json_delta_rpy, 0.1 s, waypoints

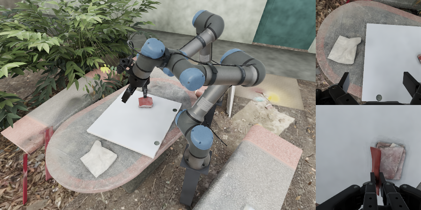R 447 43 145, 0 1 -100, 47 -88 0, 9. L 377 365 415, 47 -2 -88, 1 -100 3, 88. Camera -5 951 982, 27 -69 -67, -93 -36 0

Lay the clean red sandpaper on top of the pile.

{"right": {"position": {"x": 12.6, "y": -23.4, "z": -10.1}, "rotation": {"roll": -0.2, "pitch": 0.0, "yaw": 0.1}, "grip": 0.00}}
